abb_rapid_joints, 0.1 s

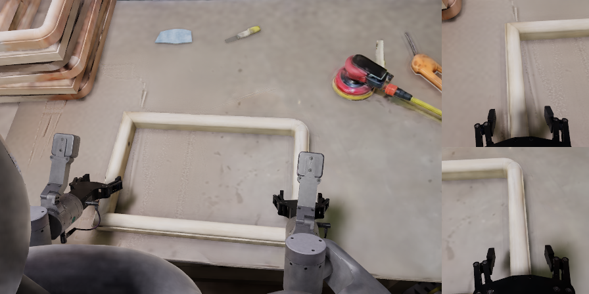R joints -37 52 -13 -133 61 20 -47, 324 -258 78, 72 -4 -69, -5 -100 0, 71. L joints -88 46 146 -130 -97 -32 64, 352 185 82, 72 -4 -70, -5 -100 0, 71. Camera 1 -202 876, 48 13 -87, 7 -99 -11
T_ROB_R: MoveAbsJ [-36.6,52.3,-12.8,-132.9,61.5,19.8,-46.8], vmax, fine, tool0;
T_ROB_R: g_MoveTo 70.6;
T_ROB_L: MoveAbsJ [-88.1,46.1,146.3,-129.7,-97.4,-31.6,63.7], vmax, fine, tool0;
T_ROB_L: g_MoveTo 70.6;

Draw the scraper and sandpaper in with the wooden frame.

T_ROB_R: MoveAbsJ [-36.5,52.2,-13.5,-132.4,60.8,19.1,-46.6], vmax, fine, tool0;
T_ROB_L: MoveAbsJ [-87.3,45.8,146.5,-129.1,-96.8,-32.1,63.6], vmax, fine, tool0;
